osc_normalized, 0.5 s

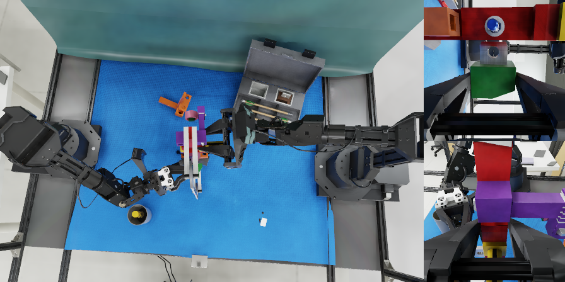R -2 13 291, -12 96 -24, 99 13 0, 30. L -65 36 180, 44 -90 -5, 1 -5 100, 48. Camera -195 -21 1047, 25 1 -97, 8 -100 1

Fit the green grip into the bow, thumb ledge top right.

[0.000, 0.000, 0.000, 0.000, 0.000, 0.000, 1.00, 0.041, 0.010, 0.003, 0.000, 0.000, 0.000, 0.87]
